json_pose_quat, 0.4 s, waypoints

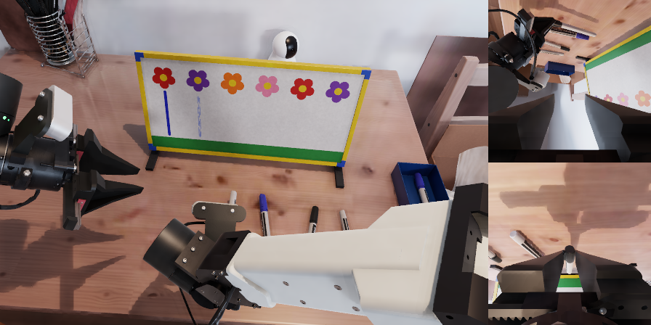R 271 21 42, 64 -1 -77, 4 100 1, 15. L 275 146 216, 29 -77 -56, 93 38 -3, 33. Camera 2 -11 586, 65 1 -76, 5 -100 3
{"right": {"position": [0.271, 0.021, 0.042], "rotation": [0.342, 0.019, 0.939, 0.000], "gripper": 0.015}, "left": {"position": [0.275, 0.146, 0.216], "rotation": [0.379, 0.487, 0.739, -0.273], "gripper": 0.033}}

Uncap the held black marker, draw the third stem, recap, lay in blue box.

{"right": {"position": [0.271, -0.004, 0.084], "rotation": [0.358, -0.168, 0.910, 0.125], "gripper": 0.000}, "left": {"position": [0.278, 0.123, 0.216], "rotation": [0.328, 0.541, 0.714, -0.298], "gripper": 0.034}}
